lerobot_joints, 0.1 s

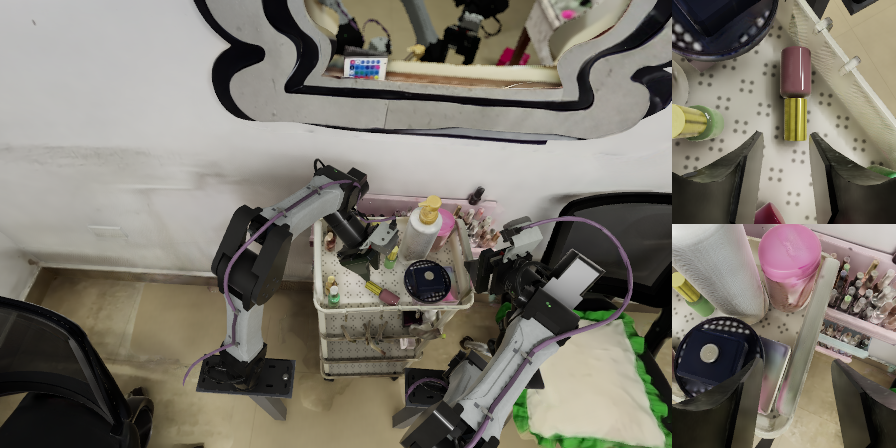R joints -41 42 43 -46 -56 -39, 221 -252 307, 84 37 -40, 39 -92 -2, 51. L joints -31 107 83 -73 54 93, 220 -35 227, -47 -66 -58, -84 53 9, 34. Camera -158 41 1016, 53 1 -85, 6 -100 2
{"right_j1.pos": -40.9, "right_j2.pos": 42.4, "right_j3.pos": 42.6, "right_j4.pos": -45.9, "right_j5.pos": -56.1, "right_j6.pos": -39.2, "right_grip.pos": 59, "left_j1.pos": -30.6, "left_j2.pos": 107.3, "left_j3.pos": 83.5, "left_j4.pos": -73.2, "left_j5.pos": 54.0, "left_j6.pos": 92.5, "left_grip.pos": 39}

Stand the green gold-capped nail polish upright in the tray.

{"right_j1.pos": -40.9, "right_j2.pos": 42.4, "right_j3.pos": 42.6, "right_j4.pos": -45.9, "right_j5.pos": -56.1, "right_j6.pos": -39.2, "right_grip.pos": 60, "left_j1.pos": -30.6, "left_j2.pos": 107.7, "left_j3.pos": 83.9, "left_j4.pos": -75.4, "left_j5.pos": 54.7, "left_j6.pos": 92.7, "left_grip.pos": 38}
